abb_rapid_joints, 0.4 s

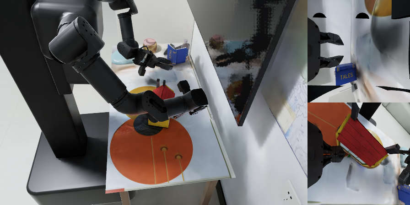R joints -40 -20 58 -56 13 2 78, 393 -50 52, -33 37 -87, 90 39 -18, 0. L joints -52 58 -124 -95 -104 47 -60, 422 367 93, 87 22 -44, -22 97 6, 47. Camera 194 -895 1032, 7 70 -71, 100 -9 0
T_ROB_R: MoveAbsJ [-39.7,-20.0,57.9,-56.2,12.9,2.0,78.5], vmax, fine, tool0;
T_ROB_R: g_MoveTo 0.0;
T_ROB_L: MoveAbsJ [-51.7,58.4,-124.1,-94.8,-103.9,47.2,-59.6], vmax, fine, tool0;
T_ROB_L: g_MoveTo 47.2;

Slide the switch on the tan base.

T_ROB_L: MoveAbsJ [-49.5,52.0,-118.3,-90.6,-97.0,51.6,-72.2], vmax, fine, tool0;
T_ROB_L: g_MoveTo 48.2;
